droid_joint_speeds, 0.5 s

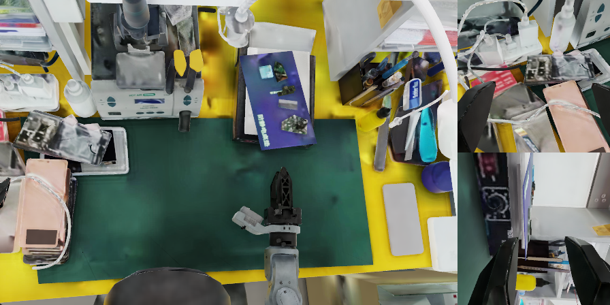R joints 15 -24 18 -21 -70 20 -13, 253 -197 78, 100 -1 -7, 7 -1 100, 36. L joints -6 49 55 -43 2 85 -82, 226 288 184, 78 -27 -56, -33 -94 -1, 82. Camera 145 18 846, 19 -15 -97, 1 -99 15

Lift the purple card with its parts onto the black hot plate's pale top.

[0.03, -0.01, 0.00, -0.06, -0.01, 0.01, 0.02, 0.56, 0.00, 0.00, 0.00, 0.00, 0.00, 0.00, 0.00, 0.00]
